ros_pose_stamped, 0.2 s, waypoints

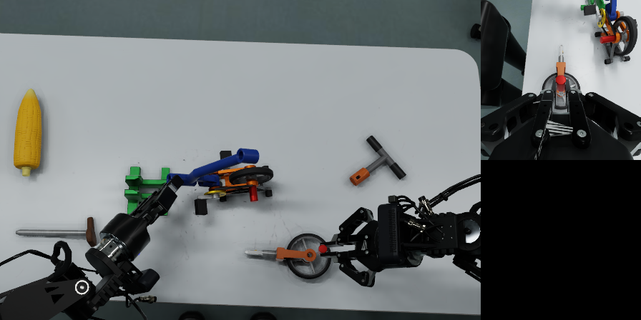R 284 -182 114, 2 70 -71, 100 -5 -2, 15. L 406 101 97, 78 -51 -36, -3 54 -84, 23. Camera 158 -27 1044, 30 0 -95, 1 -100 0
right_pose: {position: {x: 0.2837, y: -0.1818, z: 0.1138}, orientation: {x: -0.672, y: -0.637, z: -0.268, w: 0.266}}
right_gripper: {position: 0.0145}
left_pose: {position: {x: 0.4057, y: 0.1012, z: 0.0975}, orientation: {x: -0.217, y: 0.796, z: -0.425, w: 0.373}}
left_gripper: {position: 0.0229}

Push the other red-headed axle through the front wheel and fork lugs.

right_pose: {position: {x: 0.2838, y: -0.1755, z: 0.1139}, orientation: {x: -0.666, y: -0.628, z: -0.289, w: 0.279}}
right_gripper: {position: 0.0000}
left_pose: {position: {x: 0.4061, y: 0.1012, z: 0.0981}, orientation: {x: -0.220, y: 0.795, z: -0.424, w: 0.374}}
left_gripper: {position: 0.0083}
